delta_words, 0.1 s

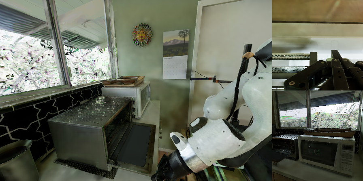R 58 441 294, -65 75 15, -24 -2 -97, 0. Camera 477, -1 23 97, 100 4 0

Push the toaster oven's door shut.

R left 9 down 6 away 11 tipaway 1 tipleft 1 close 1
